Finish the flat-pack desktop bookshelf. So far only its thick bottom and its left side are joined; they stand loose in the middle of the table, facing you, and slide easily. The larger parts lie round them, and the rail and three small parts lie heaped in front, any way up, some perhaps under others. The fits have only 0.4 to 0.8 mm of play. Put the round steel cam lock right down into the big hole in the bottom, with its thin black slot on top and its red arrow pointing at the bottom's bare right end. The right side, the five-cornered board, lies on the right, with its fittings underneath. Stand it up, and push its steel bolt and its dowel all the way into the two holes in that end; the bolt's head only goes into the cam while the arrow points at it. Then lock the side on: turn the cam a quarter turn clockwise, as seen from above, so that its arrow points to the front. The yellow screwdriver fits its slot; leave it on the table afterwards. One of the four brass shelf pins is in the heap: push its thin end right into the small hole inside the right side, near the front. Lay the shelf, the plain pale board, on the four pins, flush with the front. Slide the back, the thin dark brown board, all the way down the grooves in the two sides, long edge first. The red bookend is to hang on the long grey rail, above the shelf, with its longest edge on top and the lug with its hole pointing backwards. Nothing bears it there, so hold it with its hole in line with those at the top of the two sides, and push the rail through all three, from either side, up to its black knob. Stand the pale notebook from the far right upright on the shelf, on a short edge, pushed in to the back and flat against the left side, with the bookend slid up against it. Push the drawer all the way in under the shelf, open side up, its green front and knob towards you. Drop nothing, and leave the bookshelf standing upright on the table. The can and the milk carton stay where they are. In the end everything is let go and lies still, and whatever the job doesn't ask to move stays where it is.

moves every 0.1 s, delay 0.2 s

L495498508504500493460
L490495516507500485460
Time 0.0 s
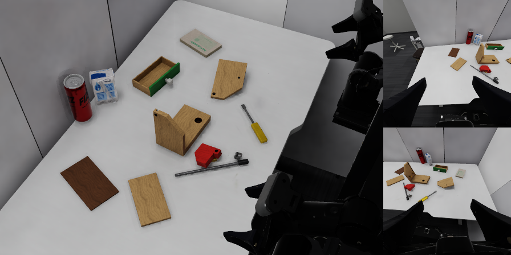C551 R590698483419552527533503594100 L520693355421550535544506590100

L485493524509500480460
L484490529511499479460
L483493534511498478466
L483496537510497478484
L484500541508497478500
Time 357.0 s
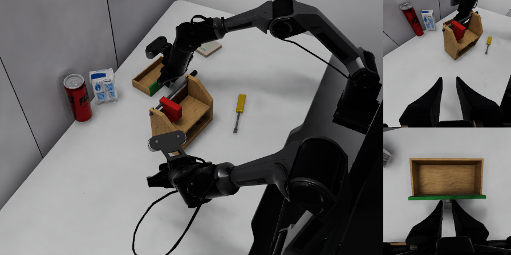C551 R483753502475595520562500579016 L490723403481571568596499527029

hold
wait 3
R501495499
R501490499
R500491499
R499492499
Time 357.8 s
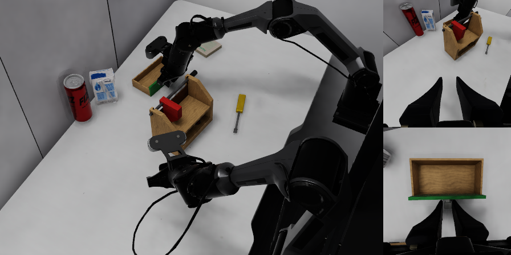C551 R483753502476595520562499578016 L490723403481571568596499527029

R498493499
R498493499
R498493499
R498494499
R498495499
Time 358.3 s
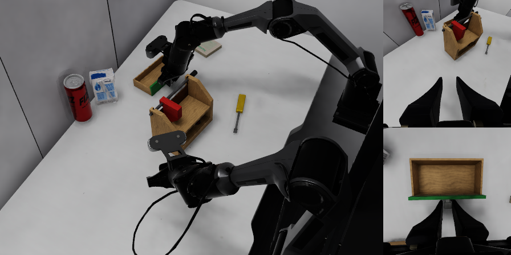C551 R483752502477595520562498578016 L490723403481571568596499527029

R498496499
R499498499
hold
hold
hold
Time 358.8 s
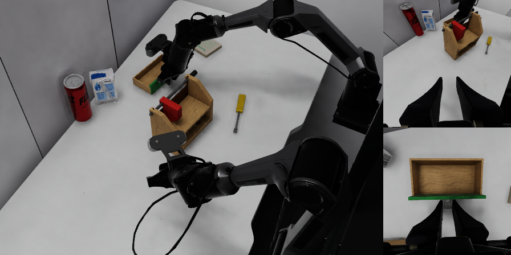C551 R483751502476595520562499578016 L490723403481571568596499527029

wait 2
R500490499
R501480498
R502461491500500504490
R502447484500500508490
R504439475500500510490
R506439469499501511490
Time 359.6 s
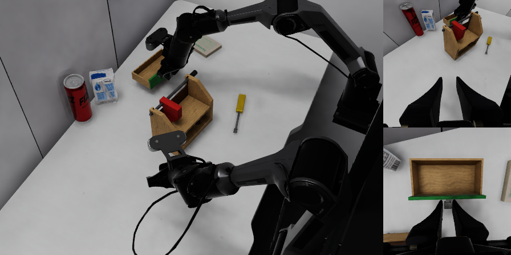C551 R483740501472594520562502579016 L490723403481571568596499527029

R511443465499500510490
R514446463499499509490
R519451460499498508490
R523456457499497507490
R525468460499496505490
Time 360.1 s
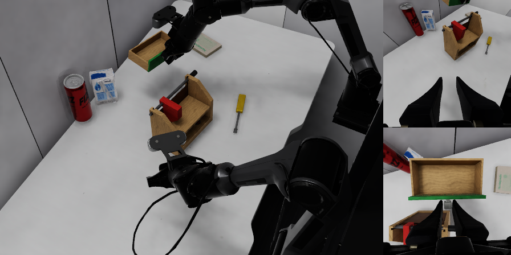C551 R487711484454588516559516579016 L490723403481571568596499527029

R524477463499496503490
R523483467499496502490
R515491478500497501490
R517494477500497501490
R520496473500496500490
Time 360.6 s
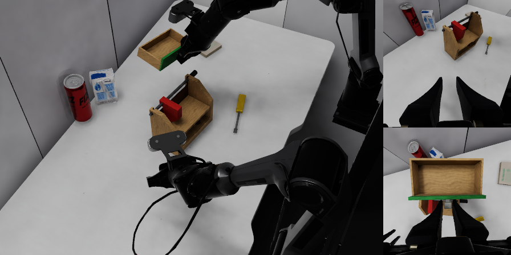C551 R495701470449585511553522582016 L490723403481571568596499527029

R524496467500495500490
R517497475500496500490
R518501476501496499490
R521506474501495498490
R526509469501494498490
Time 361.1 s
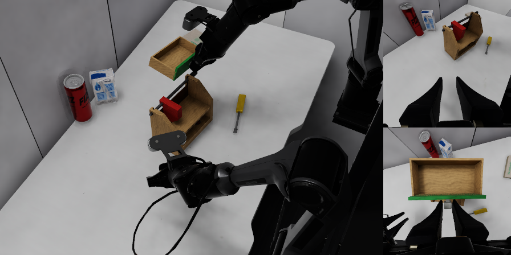C551 R503698458448585506548523585016 L490723403481571568596499527029

R520507476501495498490
R519509477501495498490
R521512476502495497490
R525516472502494496490
R519513478502495497490
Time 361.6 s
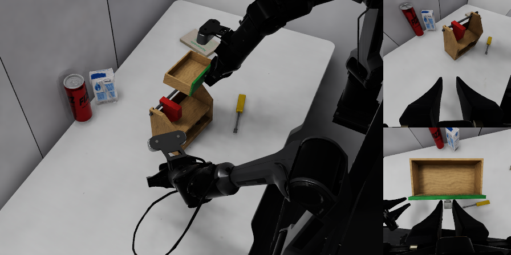C551 R513701447451587502542522588016 L490723403481571568596499527029

R519517480502496497490
R521520479503496496490
R524524476503495495490
R518519481503496497490
R517523484504497496490
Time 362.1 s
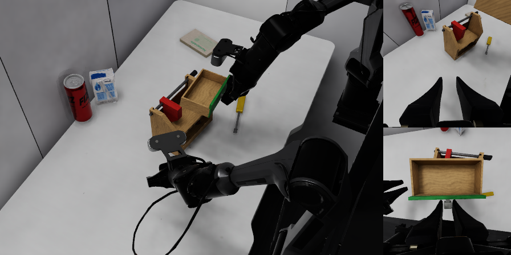C551 R522707437457590500537518591016 L490723403481571568596499527029

R518528484504498495490
R520534482505498494490
R515530486505499495490
R511534489505502495490
R509539491506504494490
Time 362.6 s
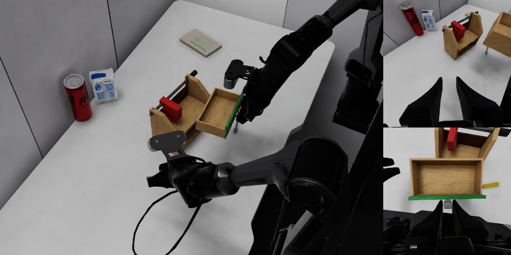C551 R531716430463593502535512593016 L490723403481571568596499527029

R510546491507506493490
R508537494506504495490
R500536499505508496490
R492535503504512497490
R489536505504513498490
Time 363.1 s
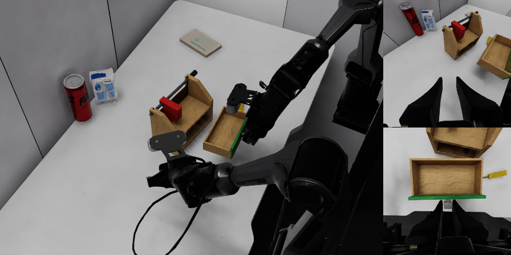C551 R534729427470595510542504590016 L490723403481571568596499527029

R490527504503510499490
R488520506502509500490
R487516507502509501490
R487515507502508501490
R489514507502507501490
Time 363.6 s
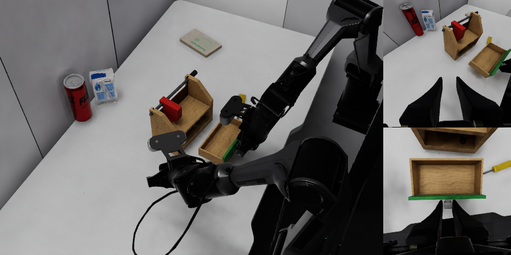C551 R531739428475595516555501583016 L490723403481571568596499527029

R491512506502506501490
R492511506502505500490
R492511505502505500490
R492511506502504500490
R493510506502504500490
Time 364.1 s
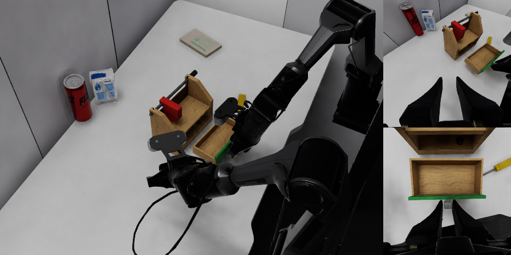C551 R528742429476595518562501578016 L490723403481571568596499527029

R495508505502503500490
R496506503
R498505503
R498505503
R498505503
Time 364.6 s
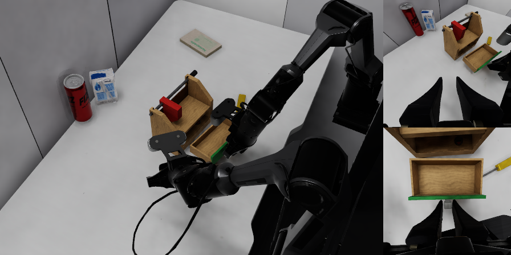C551 R527744430476595519565501576016 L490723403481571568596499527029

R499505504
R499504503
R499503502
R500502501
hold
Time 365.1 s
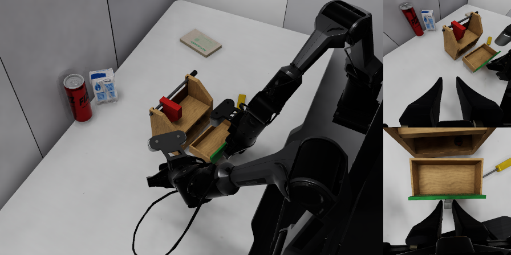C551 R526745431476595521565500576016 L490723403481571568596499527029

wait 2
R496500503
R492500507
R489500510
R488500510
R488500508
R489500507
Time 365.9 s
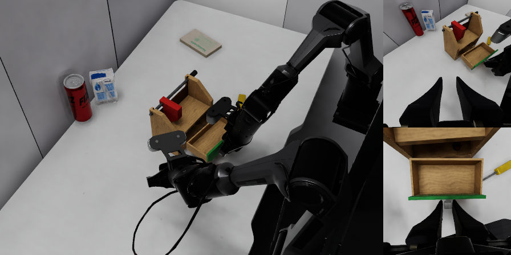C551 R523745434477595521567500575016 L490723403481571568596499527029

R493500504
R496500499
R497500496
R497499494
R498499495
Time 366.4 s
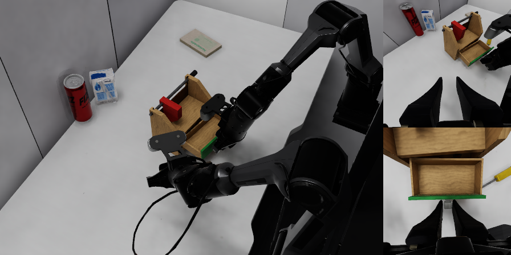C551 R520745435476595521566500575016 L490723403481571568596499527029

R498500498500498500490
R498501501
R498501502
R498501502500497499490
R498501503500497499490
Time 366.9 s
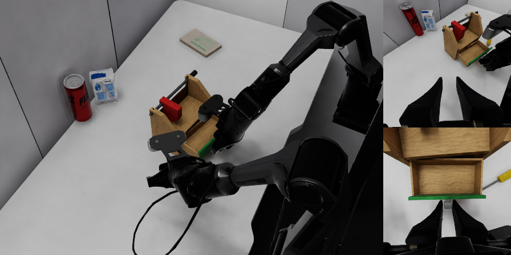C551 R519745435475595521566500575016 L490723403481571568596499527029

R497501502500497500490
hold
hold
hold
hold
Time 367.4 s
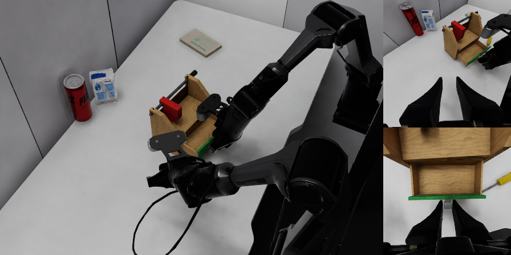C551 R518745436475595521565500576016 L490723403481571568596499527029

R502502500500496499490
R503504501500495499490
R501504503500495500490
R499502505499496500490
R494500508
R490499510
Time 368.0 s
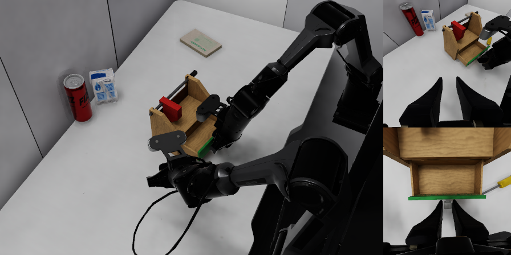C551 R518747437475595520561500579016 L490723403481571568596499527029

R489499511
R490499509
R491500507
R495500504
R495499504
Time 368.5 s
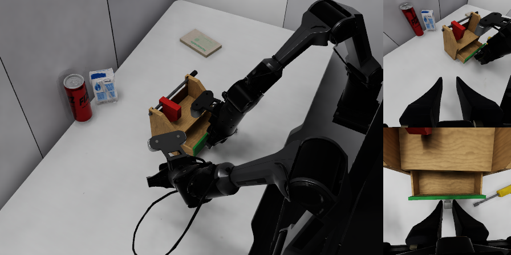C551 R513747441474595519559500581016 L490723403481571568596499527029

R495499504
R494499505
R494499506
R495499505
R497500503
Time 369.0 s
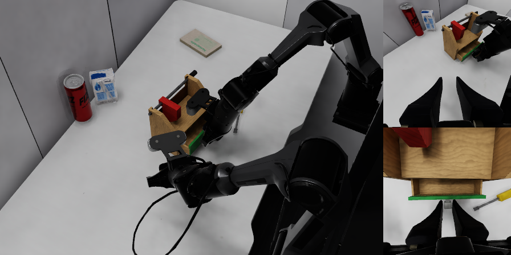C551 R511747443474595519559500581016 L490723403481571568596499527029

hold
hold
hold
hold
hold
hold
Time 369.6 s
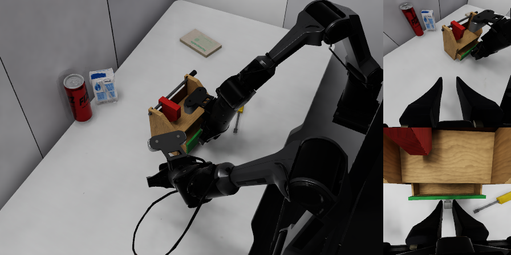C551 R510747443474595519559500581016 L490723403481571568596499527029

hold
hold
R498500501501501500490
R494500503
R491499505
R490499507
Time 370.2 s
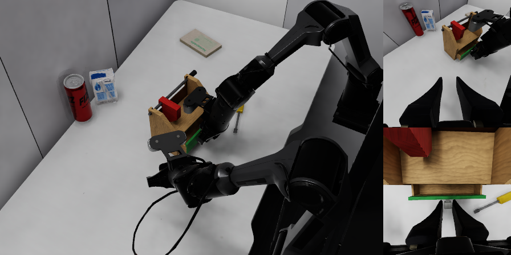C551 R509747444475595519560500580016 L490723403481571568596499527029

R493499506
R494499505
R494499505
R493499505
R493499506
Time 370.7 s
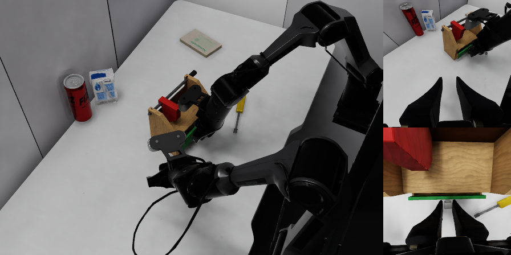C551 R506747446475595519560500580016 L490723403481571568596499527029

R493499506
R493499505
R495499504
R498499502
hold
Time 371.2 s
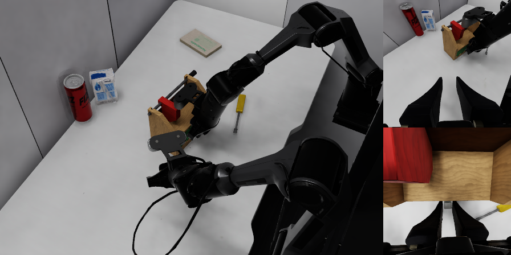C551 R504747447475595519560500580016 L490723403481571568596499527029

R499499502
hold
R499499502
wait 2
R500500501500500500515
R500500501500500500515
R500500501500500500510
hold
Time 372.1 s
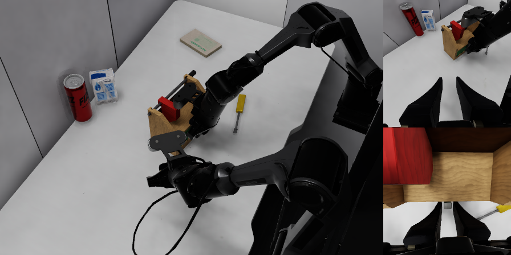C551 R504746448475595519560500580029 L490723403481571568596499527029

hold
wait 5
R503488497500501500540
R507476493500501500540
R518467504499501500540
R527462514499502499526
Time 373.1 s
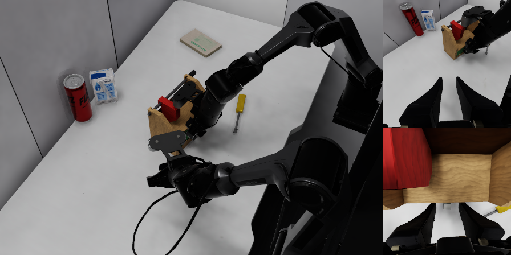C551 R504745448475595520560499580065 L490723403481571568596499527029

R531468523498502498513
R531475528499502497500
R530479530499502497500
R521487520499502497500
R519488521499501497500
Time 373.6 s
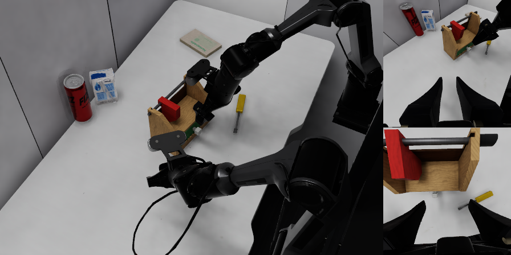C551 R514730456475595518562501578090 L490723403481571568596499527029

R520487526499501497500
R523484532499502497500
R517488524
R514490525
R514491531499501498500
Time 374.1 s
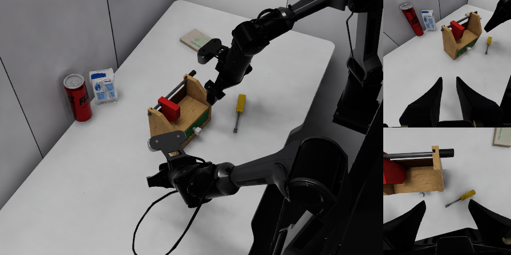C551 R521724467477596518565501576090 L490723403481571568596499527029

R515490537499502497500
R512493527499502497500
R509497527499501498500
R506499532498501498500
R505499539
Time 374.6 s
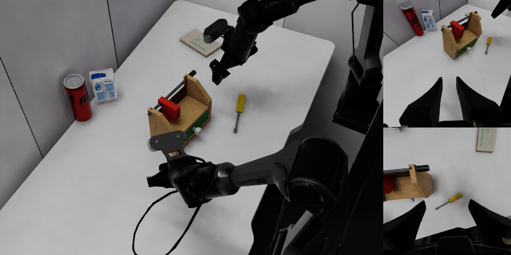C551 R525720481480596518567500574090 L490723403481571568596499527029

R504499529
R501501528499500499500
R497503531
R495504538499501499500
R494504528
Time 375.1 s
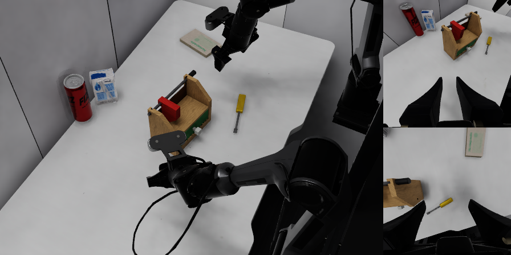C551 R527720496483597517569499573090 L490723403481571568596499527029

R491507527
R489510530
R487513536498500501500
R490509527
R488510527
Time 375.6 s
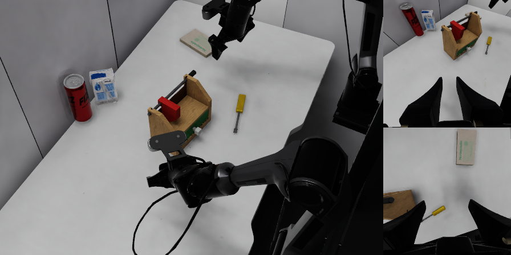C551 R524724509485598517570498572090 L490723403481571568596499527029

R486512530
R484515536
R488512526
R487513526500500501500
R485514529
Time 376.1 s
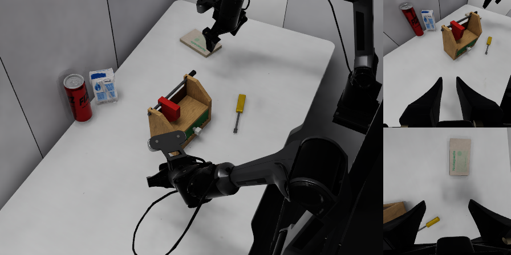C551 R521728521486598516570499571090 L490723403481571568596499527029

R483517534
R488513526
R487514526
R485516528
R483518530
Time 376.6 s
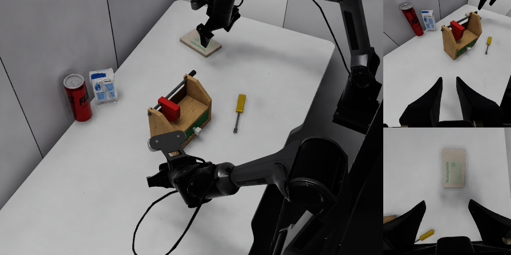C551 R517734533486598516570498571090 L490723403481571568596499527029

R487514524
R489512521
R489511518
R491511516
R493510513499501500500
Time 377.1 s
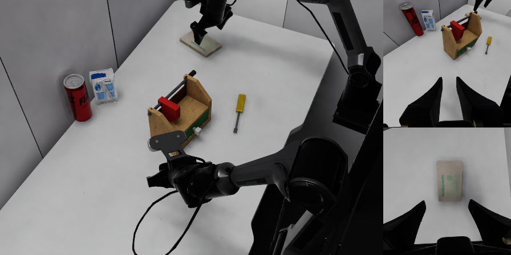C551 R512740543485597516570499571090 L490723403481571568596499527029

R495508510
R496507507
R496506506
R496506506
R496506506
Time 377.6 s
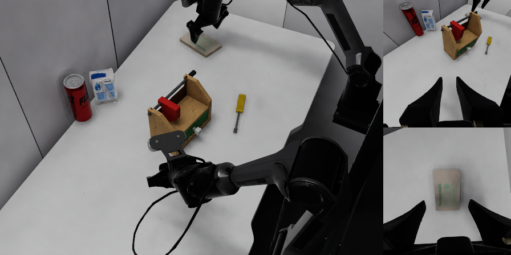C551 R510743548485597517571499571090 L490723403481571568596499527029

R497505506
R498504504
R499503502
hold
R499501499
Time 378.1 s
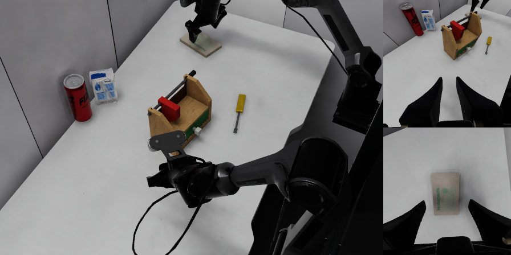C551 R509745550485598517571499571090 L490723403481571568596499527029

hold
hold
hold
hold
hold
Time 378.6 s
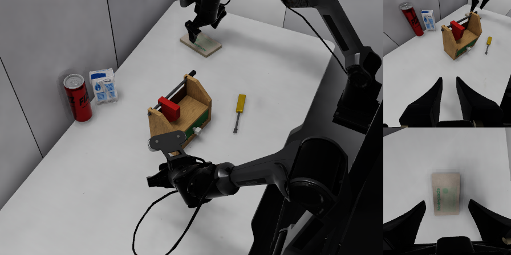C551 R509745550485598516571499571090 L490723403481571568596499527029

hold
R498508500
R497515501
R496517501
R495515503
R494512504
R495510504
